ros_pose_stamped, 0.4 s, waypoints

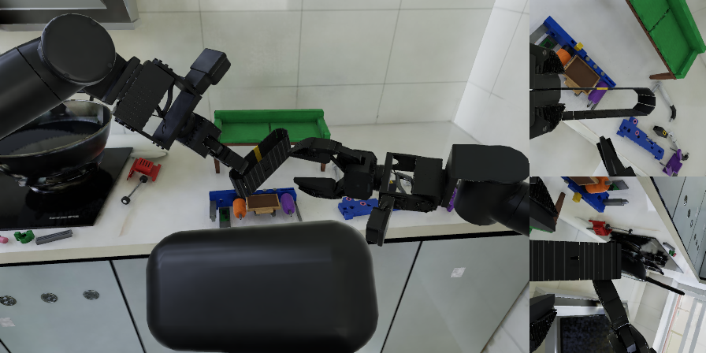R 491 -78 210, 45 89 -11, -23 23 95, 71. L 501 33 216, 45 -49 -75, -75 -67 -2, 2. Camera -67 20 562, 83 -7 -55, -8 -100 0
right_pose: {position: {x: 0.4913, y: -0.0782, z: 0.2099}, orientation: {x: 0.060, y: 0.741, z: 0.618, w: 0.256}}
right_gripper: {position: 0.0711}
left_pose: {position: {x: 0.5014, y: 0.0325, z: 0.2163}, orientation: {x: 0.853, y: -0.384, z: 0.326, w: 0.138}}
left_gripper: {position: 0.0021}

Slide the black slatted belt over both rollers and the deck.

right_pose: {position: {x: 0.4958, y: -0.0726, z: 0.2079}, orientation: {x: 0.060, y: 0.741, z: 0.618, w: 0.254}}
left_pose: {position: {x: 0.5011, y: 0.0326, z: 0.2165}, orientation: {x: 0.852, y: -0.385, z: 0.326, w: 0.139}}
left_gripper: {position: 0.0000}
